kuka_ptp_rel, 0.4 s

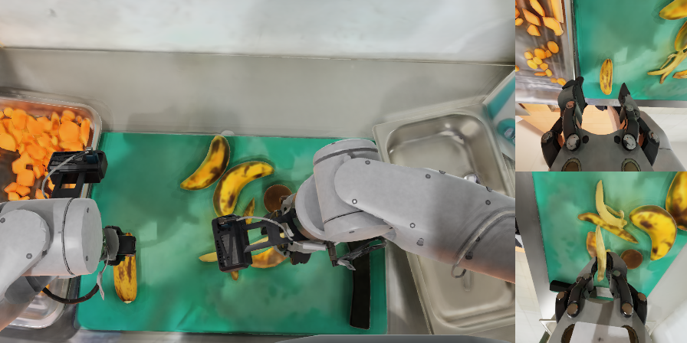R joints -14 -64 -2 -95 -26 -30 64, 344 14 55, -7 30 -95, 98 21 0, 15. L joints 59 -33 -50 -123 34 52 -88, 317 250 90, 11 -1 -99, 7 -100 2, 58. Camera 188 40 966, 27 1 -96, 3 -100 0

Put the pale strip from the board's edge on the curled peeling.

R: PTP_REL {A1 -0.56, A2 -0.67, A3 -0.43, A4 2.30, A5 -1.12, A6 -1.33, A7 -1.55}
R: GRIP(0.0)
L: PTP_REL {A1 -6.95, A2 0.64, A3 8.27, A4 1.52, A5 -4.42, A6 3.75, A7 0.48}
L: GRIP(53.0)
